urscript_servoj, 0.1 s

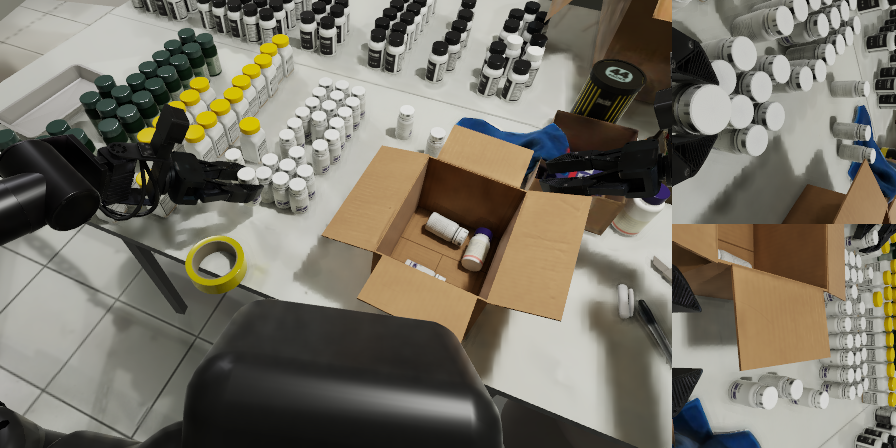R joints -88 -51 92 -49 -59 1 73, 614 -289 143, 24 78 -58, 95 -30 -1, 43. L joints 91 101 79 -103 71 13 -26, 533 255 91, 52 -66 -54, -78 -63 1, 38. Camera 25 -19 726, 57 12 -81, 20 -98 0
servoj([-1.5434, -0.8950, 1.6108, -0.8608, -1.0305, 0.0134, 1.2737]) # right
rq_move(148) # right
servoj([1.5837, 1.7618, 1.3727, -1.8005, 1.2417, 0.2185, -0.4464]) # left
rq_move(161) # left

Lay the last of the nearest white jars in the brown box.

servoj([1.4731, 1.8007, 1.4328, -1.8653, 1.2267, 0.3734, -0.5054]) # left
rq_move(176) # left
